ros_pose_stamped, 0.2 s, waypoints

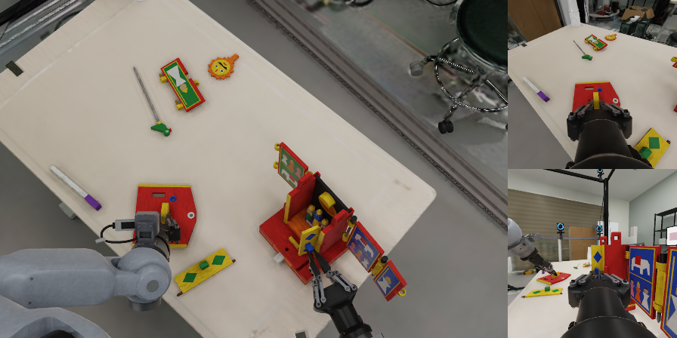R 446 199 115, 30 95 0, 95 -30 -1, 11. L 291 491 24, 45 49 -74, 73 -68 -1, 14. Camera 106 -6 1335, 28 31 -91, 74 -67 0
right_pose: {position: {x: 0.4464, y: 0.1988, z: 0.1154}, orientation: {x: -0.570, y: -0.415, z: -0.569, w: 0.422}}
right_gripper: {position: 0.0105}
left_pose: {position: {x: 0.2910, y: 0.4914, z: 0.0244}, orientation: {x: -0.856, y: -0.373, z: -0.326, w: 0.146}}
left_gripper: {position: 0.0139}

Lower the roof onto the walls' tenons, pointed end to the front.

right_pose: {position: {x: 0.4455, y: 0.1984, z: 0.1135}, orientation: {x: -0.572, y: -0.416, z: -0.568, w: 0.421}}
right_gripper: {position: 0.0000}
left_pose: {position: {x: 0.2944, y: 0.4908, z: 0.0443}, orientation: {x: -0.856, y: -0.374, z: -0.329, w: 0.141}}
left_gripper: {position: 0.0008}
